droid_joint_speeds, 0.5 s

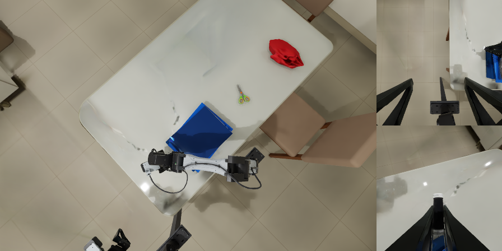R joints 40 119 93 -26 -12 -27, 393 63 149, 32 53 -78, 92 -36 14, 18. L joints 13 76 98 -84 6 10, 273 352 354, 47 0 -88, 1 -100 1, 97. Camera 313 -114 1086, 10 -10 -99, -70 -71 0

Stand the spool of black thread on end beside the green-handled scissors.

[-0.14, -0.29, -0.15, -0.28, 0.23, -0.16, 1.00, 0.00, 0.00, 0.00, 0.00, 0.00, 0.00, 0.00]
